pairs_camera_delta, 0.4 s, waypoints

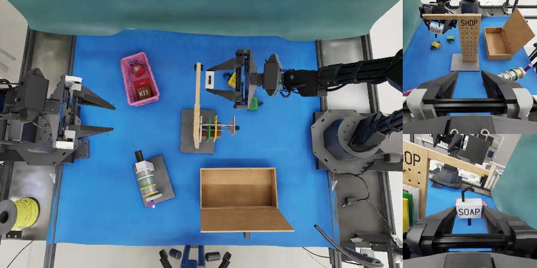R 29 -141 624, -100 -1 -2, 1 -99 -14, 43. L -212 -37 536, 90 11 43, -3 98 -19, 42. Camera 771, 1 -19 -98

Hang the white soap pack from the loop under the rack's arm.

R: position x=-18 y=-3 z=-6 rotation rx=+0.5 ry=+0.0 rz=+0.0 grip=-11 | L: position x=+0 y=+0 z=+0 rotation rx=+0.0 ry=-0.1 rz=+0.0 grip=-1
